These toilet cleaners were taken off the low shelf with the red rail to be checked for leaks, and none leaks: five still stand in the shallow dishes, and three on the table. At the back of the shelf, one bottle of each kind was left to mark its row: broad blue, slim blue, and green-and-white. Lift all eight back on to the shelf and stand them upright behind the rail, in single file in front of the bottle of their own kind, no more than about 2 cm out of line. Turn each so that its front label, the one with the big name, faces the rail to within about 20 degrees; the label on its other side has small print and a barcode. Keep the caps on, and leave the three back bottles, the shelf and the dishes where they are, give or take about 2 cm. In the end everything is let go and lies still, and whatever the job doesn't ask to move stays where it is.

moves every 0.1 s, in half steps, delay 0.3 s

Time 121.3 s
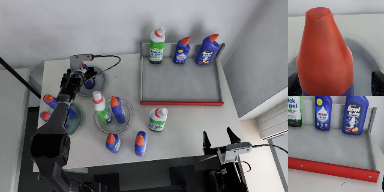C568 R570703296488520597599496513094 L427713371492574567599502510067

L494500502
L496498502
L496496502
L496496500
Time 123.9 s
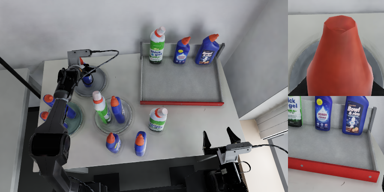C568 R570703296488520597599496513094 L426709371491578562599502511040

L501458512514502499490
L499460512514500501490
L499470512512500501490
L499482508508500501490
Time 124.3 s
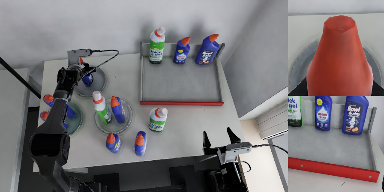C568 R570703296488520597599496513094 L427708371492578562599502510040

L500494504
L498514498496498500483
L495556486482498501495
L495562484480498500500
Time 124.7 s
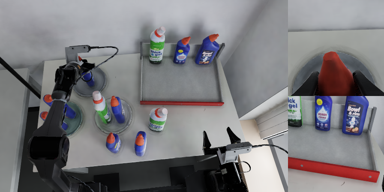C568 R570703296488520597599496513094 L427698374493570571600500510028

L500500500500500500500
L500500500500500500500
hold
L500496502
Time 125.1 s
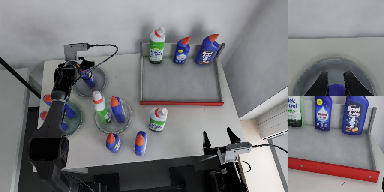C568 R570703296488520597599496513094 L427698375492570571599500510018

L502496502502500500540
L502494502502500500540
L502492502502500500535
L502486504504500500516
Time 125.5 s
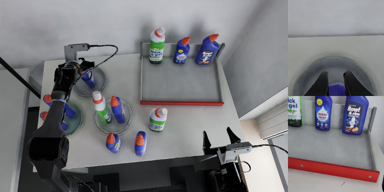C568 R570703296488520597599496513094 L427698374492570571599500510024

L502484506506500500506
L502484506
L504486504
L504486504
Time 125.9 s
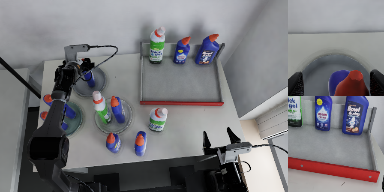C568 R570703296488520597599496513094 L426699374492571570599501511065

L504488504
L502490502
L502492502
L500492500
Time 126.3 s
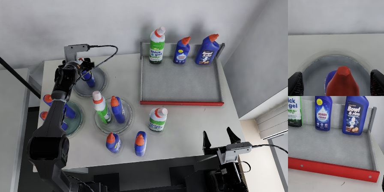C568 R570703296488520597599496513094 L426699374492571570599501511065

L500494500
hold
hold
hold
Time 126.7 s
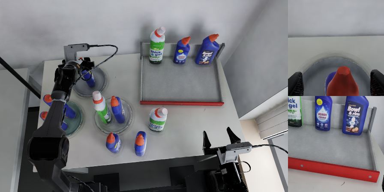C568 R570703296488520597599496513094 L426698375492570571599501511065

hold
L500516496498496500500
L501530492496492500500
L503550488492486497500
L505562486490484497500
L505556488492488499500
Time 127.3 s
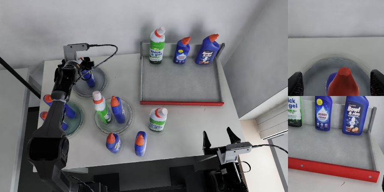C568 R570703296488520597599496513094 L426698375491569571599501512065

L503558490492490499500
L501556492492492501500
L500554494492492501500
L500550494492492501500
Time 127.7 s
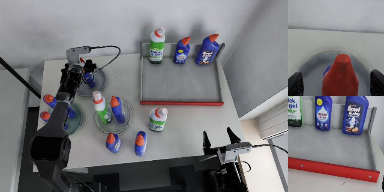C568 R570703296488520597599496513094 L427703373486570570598500519065

L498544494492494501500
L496542496490496501500
L496542498490498501500
L496542500490498501500
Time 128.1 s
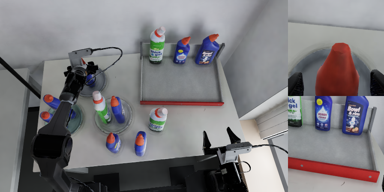C568 R570703296488520597599496513094 L428707373484571569597499524065

L496538502492496501500
L496530500494498502500
L496522500494498502500
L496518498494500504500
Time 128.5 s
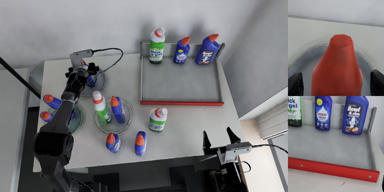C568 R570703296488520597599496513094 L428710373483572567597499525065

L494518496494500504500
L495520494494500504500
L495520494494498504500
L496518494494498504500
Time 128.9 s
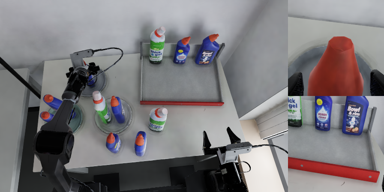C568 R570703296488520597599496513094 L428712374483572567597499525065

L496514494
L496510494
L496506496
L498504498
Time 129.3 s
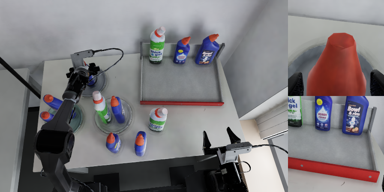C568 R570703296488520597599496513094 L428713374483573566597500525065

L498504498
hold
hold
hold
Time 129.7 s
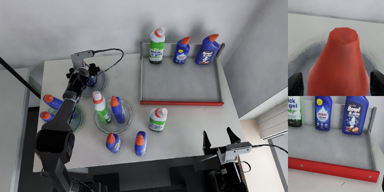C568 R570703296488520597599496513094 L427714374482573565597501526065

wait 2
L500500500500500500460
L500500500500500500460
L500500500500500500464
L500500500500500500477
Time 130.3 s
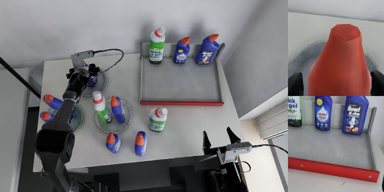C568 R570703296488520597599496513094 L427714373482574565597501526065

L500500500500500500477
L500500500500500500477
L500484500
L500468500
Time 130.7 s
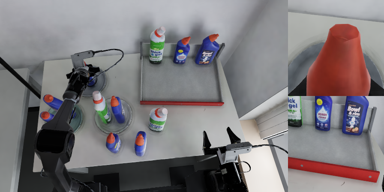C568 R570703296488520597599496513094 L427714373482574565597501526040

L500444502502500500490
L504418504506502500490
L505410510510502499490
L507404515516504499490
L509414517518504497490
L507426515518504497490
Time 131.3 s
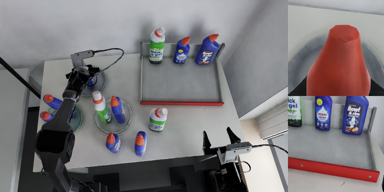C568 R570703296488520597599496513094 L427713372480577560596503527040

L507434515518504497490
L505438514518502499490
L505438516518502499490
L505438516518502499490
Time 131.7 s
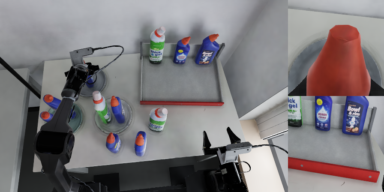C568 R570703296488520597599496513094 L427709372481578560596503526040

L505444514516502499490
L503462510512502499490
L501480508506502500490
L500496506
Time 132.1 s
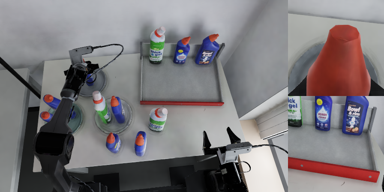C568 R570703296488520597599496513094 L428707372481576562596502526040

hold
L500504502
L500504502
L500504502
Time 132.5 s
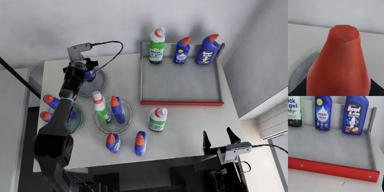C568 R570703296488520597599496513094 L428701374482573566597500526040

L500506500
L500506500
L500506500
L500504500
hold
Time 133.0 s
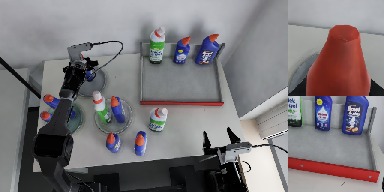C568 R570703296488520597599496513094 L428701374482573566597500526040

hold
hold
L526494498500508500490
L552490498502514500490
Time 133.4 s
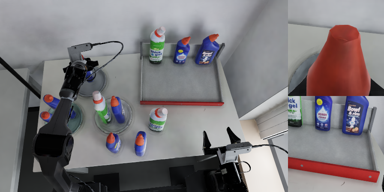C568 R570703296488520597599496513094 L428702374482573566597501526040

L576484498502520500490
L595480498502524498490
L596474498502524496490
L595474496500524496490
L595478494500522498490
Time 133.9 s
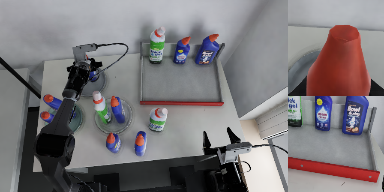C568 R570703296488520597599496513094 L435701374486573567598502519040

L593482493500522498490
L595486494500522498490
L595488494498522498490
L593488493498522498490
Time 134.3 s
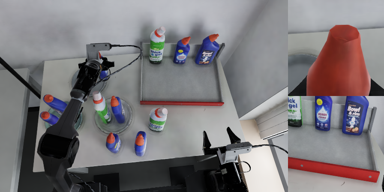C568 R570703296488520597599496513094 L450697374495572569600502505040

L595488492498524496490
L595488492498524496490
L595488490498524496490
L597488490500524496490
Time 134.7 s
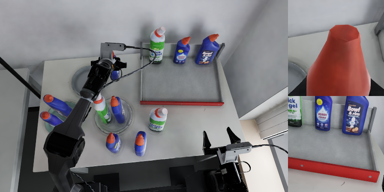C568 R570703296488520597599496513094 L463696374502572569600502494040

L597488488500526496490
L597488488500526496490
L597492486500526496490
L600494484500528496490
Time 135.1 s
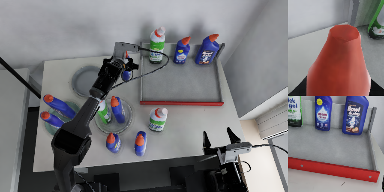C568 R570703296488520597599496513094 L479695373513573567598502479040

L598496484500528496490
L596506484500528494490
L594512484500530494490
L584512485500526494490
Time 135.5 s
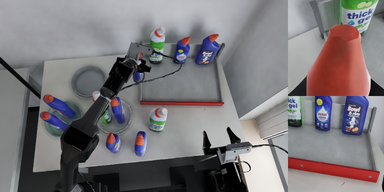C568 R570703296488520597599496513094 L493696372522573564594503465040

L575514488501524492490
L567512489501520492490
L559506493501516490490
L543492493503510490490
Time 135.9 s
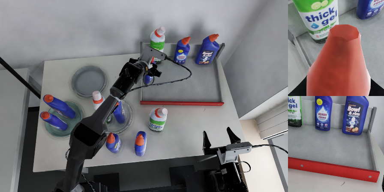C568 R570703296488520597599496513094 L506701370530575559587504451040

L529478492503506490490
L519468493505502488490
L516462495505502488490
L517464493503502488490
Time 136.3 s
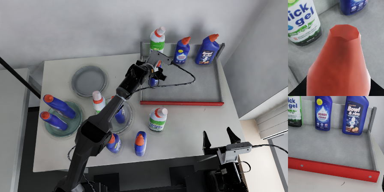C568 R570703296488520597599496513094 L512708370534576556583504444040

L515464493503502488490
L513476493503500490490
L508490497505500492490
L506508498
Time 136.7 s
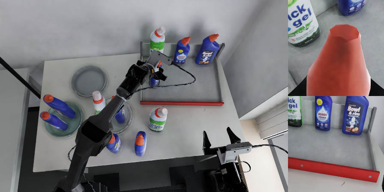C568 R570703296488520597599496513094 L513708370535576556583503444040

L504520498
L502522498498500500490
L502518498
L502514498
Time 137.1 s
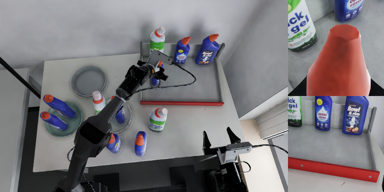C568 R570703296488520597599496513094 L514706369538573557583501444040

L504518498
L502520498
L504516498
L502514498
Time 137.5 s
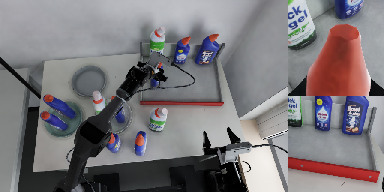C568 R570703296488520597599496513094 L514708369537573557583501444040

L502508498
L502506498
L502506498
L502506498
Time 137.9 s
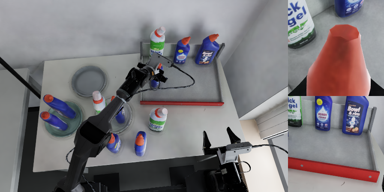C568 R570703296488520597599496513094 L514710369537573557583501444040

L502504498
L502504498
hold
hold
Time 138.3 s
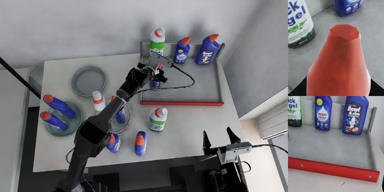C568 R570703296488520597599496513094 L514711369538573557583501444040

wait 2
L500500500498500500528
L500500500498500500528
L500502500498500500521
L496518496494500504500
L495528494494500505500
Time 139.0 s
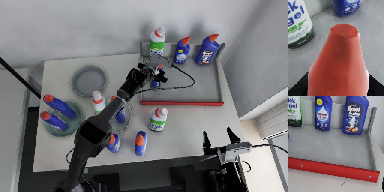C568 R570703296488520597599496513094 L515709369539572557583501444054

L495528494494500505500
L495526494494500505500
R496498504494498498500 L487514485
R493498507488496495500 L482500476498500502500
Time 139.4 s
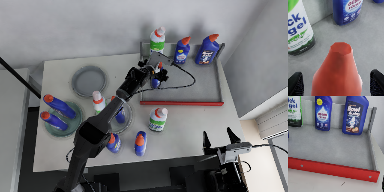C568 R570703296488520597599496513094 L515707370540571559583500444065

R486492519481492492500 L469476463504500498500
R480480526479490492500 L459446459510498495500
R477466534485488493500 L447432462513496491500
R475462538491490493500 L438434469511492491500
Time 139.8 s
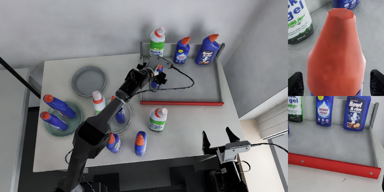C568 R569704296488523597599496514094 L514711367538574556583500444065

R477464536494492496500 L442448477509492493500
R477466538496492498500 L435460483506490495500
R475466542498492498500 L429464484504488496500
R472466544500492500500 L423466484504486496500
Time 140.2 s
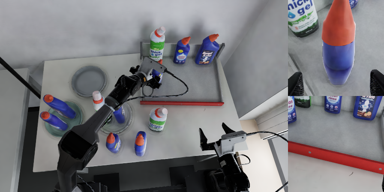C568 R566704300483538591598495521094 L506701359539570559583501444065

R470466548502492502500 L419468483504484496500
R468468552502494504500 L419470483504484496500
R468468554504494504500 L419474485502484496500
R467468558506492504500 L419476485502484496500
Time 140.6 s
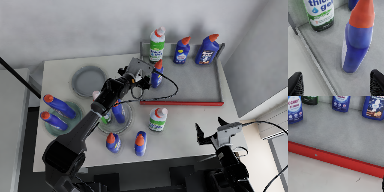C568 R562703305479543588597496526094 L494693355537568563586501449065

R465470559507492507500 L417480483502482498500
R465470559507492507500 L419484483502484498500
R465472561509490507500 L417486483502482498500
R465472561509490507500 L417488485504482500500
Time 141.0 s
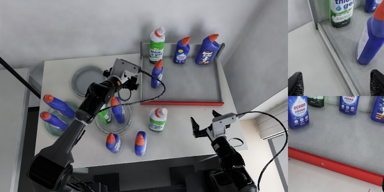C568 R557703312475545586596498529094 L481686351533566568590500457065

R465474561509488509500 L417490485504482500500
R467478564509488507500 L417492485504482500500
R467478564509488507500 L417492487504480500500
R469480564510488505500 L419492487504480498500
